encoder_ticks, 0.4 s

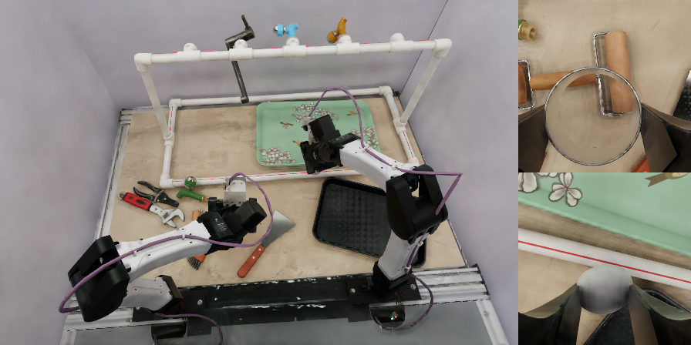R joints 22 102 72 -30 3 6, 384 -162 81, 48 13 -87, 25 -97 0, 42. L joints -60 76 44 -30 -41 -44, 221 112 98, 74 2 -67, -5 -100 -8, 80. Camera -155 42 971, 51 -2 -86, -7 -100 -2
2294,3207,2873,1703,2086,2115,42,1371,2909,2553,1708,1586,1553,80

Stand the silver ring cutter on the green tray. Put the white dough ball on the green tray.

2312,3356,3087,1645,2069,2081,35,1459,2901,2534,1880,1736,1766,74
